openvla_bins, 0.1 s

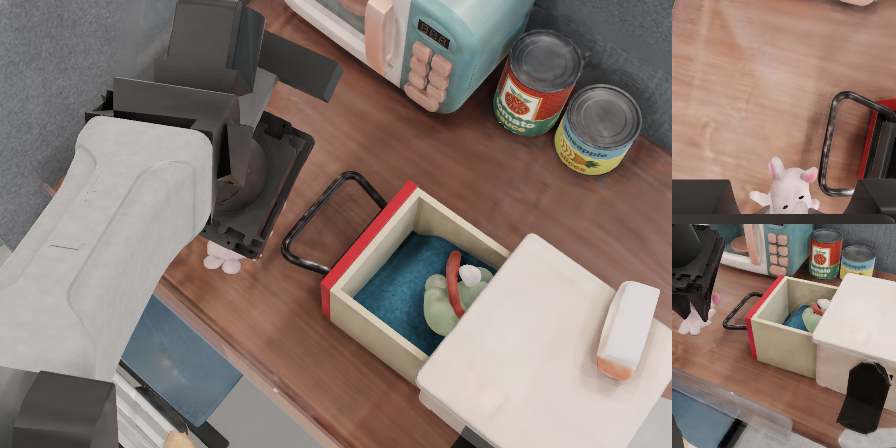R -82 9 753, 14 7 99, 89 42 -16, 25. Camera 770, 0 -37 -93

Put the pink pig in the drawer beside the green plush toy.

137 126 120 129 128 133 0
